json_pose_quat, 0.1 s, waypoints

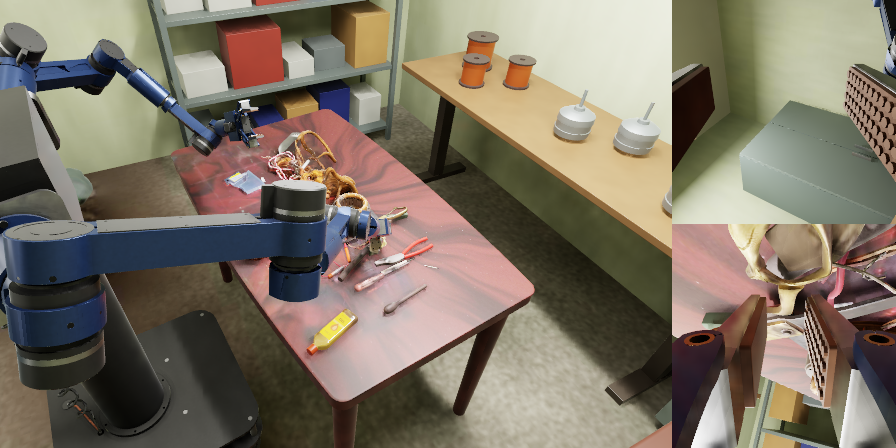R 713 -94 52, 52 50 -69, -81 54 -21, 18. L 479 141 353, 7 -89 45, -8 -46 -88, 59. Camera 120 -840 918, 39 64 -66, 85 -52 0
{"right": {"position": [0.713, -0.094, 0.052], "rotation": [0.380, -0.468, 0.792, 0.093], "gripper": 0.018}, "left": {"position": [0.479, 0.141, 0.353], "rotation": [0.019, 0.051, -0.520, 0.853], "gripper": 0.059}}

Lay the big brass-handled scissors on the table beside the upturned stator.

{"right": {"position": [0.715, -0.091, 0.050], "rotation": [0.382, -0.469, 0.791, 0.094]}, "left": {"position": [0.480, 0.141, 0.351], "rotation": [0.026, 0.050, -0.524, 0.850], "gripper": 0.060}}
